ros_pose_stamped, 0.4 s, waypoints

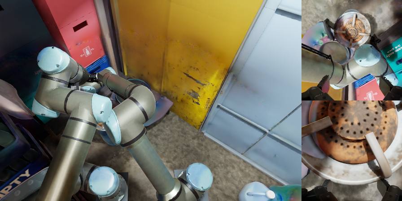R 495 364 328, -8 -11 -99, -85 53 1, 80. L 375 266 740, 49 -1 -87, 0 100 -1, 88. Camera -164 16 1366, 56 -3 -83, -5 -100 0
right_pose: {position: {x: 0.4951, y: 0.3638, z: 0.3283}, orientation: {x: 0.485, y: -0.872, z: 0.030, w: 0.062}}
right_gripper: {position: 0.0798}
left_pose: {position: {x: 0.3748, y: 0.2660, z: 0.7404}, orientation: {x: -0.004, y: 0.968, z: -0.005, w: 0.251}}
left_gripper: {position: 0.0876}

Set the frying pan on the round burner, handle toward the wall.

right_pose: {position: {x: 0.5051, y: 0.3799, z: 0.3232}, orientation: {x: 0.483, y: -0.872, z: 0.037, w: 0.075}}
right_gripper: {position: 0.0796}
